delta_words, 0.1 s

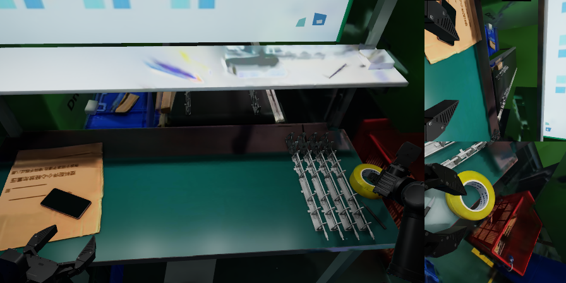R 624 816 600, 43 75 51, 76 1 -65, 63. L -339 743 383, 24 27 93, 97 3 -25, 108. Camera 911, 2 72 70, 100 -3 0

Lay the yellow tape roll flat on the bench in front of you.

R right 6 up 1 away 6 cw 1 close 1
